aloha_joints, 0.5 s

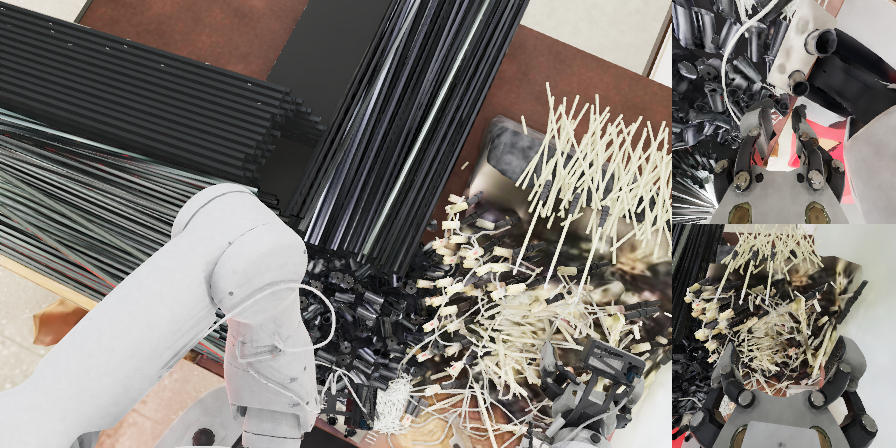R joints -89 -73 90 -126 -75 0 63, 461 -241 248, 81 13 -57, 18 -98 3, 120. L joints 167 100 -118 -116 -42 32 2, 175 56 51, 7 -12 -99, -88 -47 -1, 23. Camera 224 31 1216, 20 14 -97, 56 -83 0
[2.909, 1.744, -2.058, -2.019, -0.736, 0.566, 0.037, 0.19, -1.548, -1.277, 1.568, -2.195, -1.302, 0.002, 1.094, 1.00]

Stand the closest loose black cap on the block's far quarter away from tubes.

[2.938, 1.766, -2.037, -1.986, -0.743, 0.553, 0.051, 0.19, -1.548, -1.277, 1.568, -2.195, -1.302, 0.002, 1.094, 1.00]
